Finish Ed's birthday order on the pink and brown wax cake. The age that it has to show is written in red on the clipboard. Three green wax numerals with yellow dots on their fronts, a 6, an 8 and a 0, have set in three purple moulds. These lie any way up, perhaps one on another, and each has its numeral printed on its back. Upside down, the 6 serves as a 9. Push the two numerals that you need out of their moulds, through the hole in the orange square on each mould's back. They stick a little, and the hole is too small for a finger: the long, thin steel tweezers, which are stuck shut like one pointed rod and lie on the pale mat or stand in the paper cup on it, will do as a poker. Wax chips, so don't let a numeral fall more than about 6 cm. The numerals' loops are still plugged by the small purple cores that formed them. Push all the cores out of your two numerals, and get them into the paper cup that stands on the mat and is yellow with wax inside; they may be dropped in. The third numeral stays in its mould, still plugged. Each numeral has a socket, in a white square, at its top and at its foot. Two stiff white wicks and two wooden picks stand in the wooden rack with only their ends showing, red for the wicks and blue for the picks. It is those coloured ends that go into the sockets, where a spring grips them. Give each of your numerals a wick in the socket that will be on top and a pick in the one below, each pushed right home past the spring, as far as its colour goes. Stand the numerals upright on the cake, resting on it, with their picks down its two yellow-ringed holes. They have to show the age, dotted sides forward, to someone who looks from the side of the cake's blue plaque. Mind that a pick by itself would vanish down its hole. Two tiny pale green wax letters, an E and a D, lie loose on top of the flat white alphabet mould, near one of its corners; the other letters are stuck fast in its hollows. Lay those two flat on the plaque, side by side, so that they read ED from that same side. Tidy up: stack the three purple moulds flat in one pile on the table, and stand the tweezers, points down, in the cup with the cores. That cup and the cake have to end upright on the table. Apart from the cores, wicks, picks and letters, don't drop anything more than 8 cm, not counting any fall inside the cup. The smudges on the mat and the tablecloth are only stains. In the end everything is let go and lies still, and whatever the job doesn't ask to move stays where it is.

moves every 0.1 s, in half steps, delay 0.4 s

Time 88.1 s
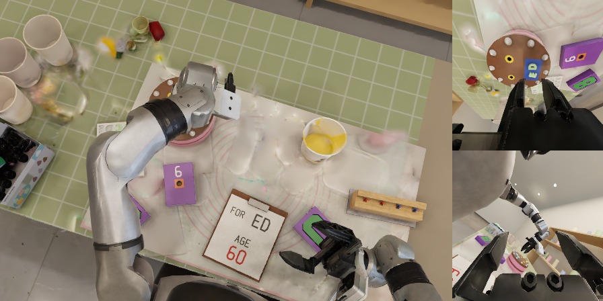C575 R525686263423447536564444553079e568683227 L473710323478598503487500401025e458652289

R553558499437560534500
R551566489433558532500
R547570477429558529500
R545570469426560529500e494478446
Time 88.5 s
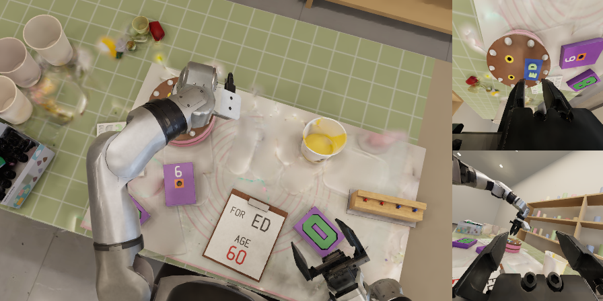C575 R534693266456454577590479539079e568684219 L473710323478598503487500401025e458652289

R538570457425560527500e493472444
R536564454426558524500
R528556449429554521500
R525562435422554522500
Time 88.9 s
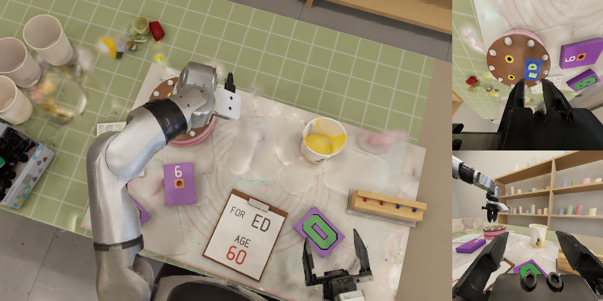C575 R542703264493484599600505508079e568681212 L473710323478598503487500401025e458652289

R521562428423552524500
R519558429427548522500e495474480
R514548436437540518500e495480480
R509538448448534514500
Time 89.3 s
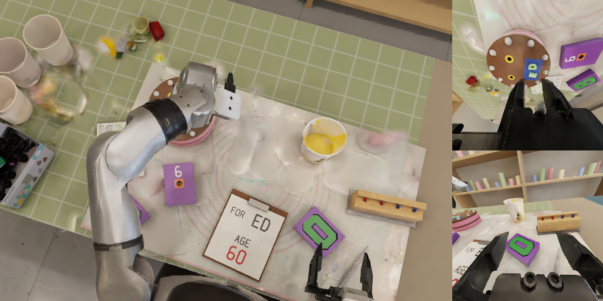C575 R549713258526526593595512470079e567676206 L473710323478598503487500401025e458652289

R504522470469522511500
R500516472477514509500
R496510481487506505500
R495506487493504504500
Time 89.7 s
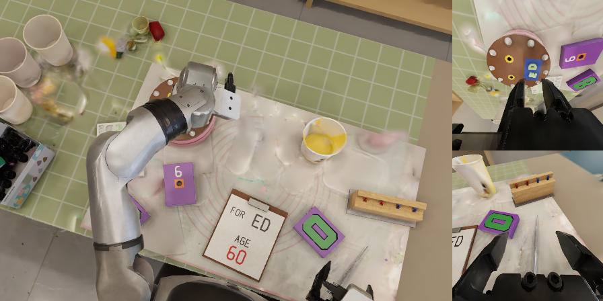C575 R553721249543559568583505444079e567673204 L473710323478598503487500401025e458652289

R493504488495502503500
R494502490
R494502490
R494502490
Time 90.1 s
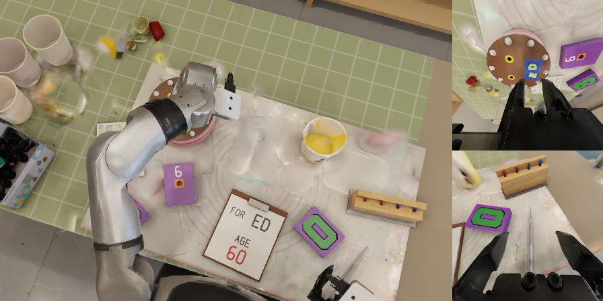C575 R554723247546565560579501439079e567672204 L473710323478598503487500401025e458652289

R494502490
R494502490
R494502490
R494502490
R494502490
R495502491
R496502493
R498502497
R498502497
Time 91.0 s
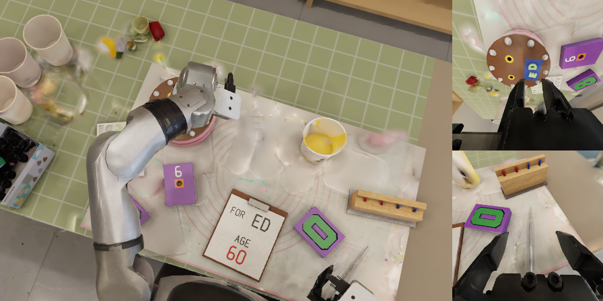C575 R554723247545566560579502439079e567672204 L473710323478598503487500401025e458652289

R498502497
R498502497
R498502497
R498502497
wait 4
